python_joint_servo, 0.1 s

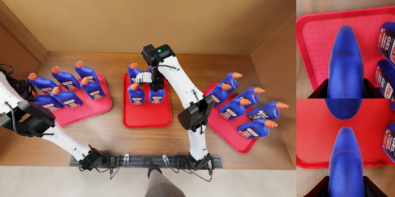R joints 31 126 133 -95 1 -61, 358 -36 194, 1 2 -100, 100 2 1, 36. L joints 50 131 139 -96 0 -57, 289 578 195, 5 4 -100, 95 32 6, 36. Camera 5 6 811, 42 -1 -91, 1 -100 1
right.servo_j([0.537, 2.202, 2.315, -1.657, 0.018, -1.059])
right.gripper.move(0.036)
left.servo_j([0.874, 2.279, 2.428, -1.672, 0.001, -0.999])
left.gripper.move(0.036)

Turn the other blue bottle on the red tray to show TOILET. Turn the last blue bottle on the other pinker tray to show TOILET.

right.servo_j([0.553, 2.176, 2.316, -1.663, 0.019, -1.087])
right.gripper.move(0.000)
left.servo_j([0.876, 2.279, 2.469, -1.679, -0.007, -1.075])
left.gripper.move(0.000)
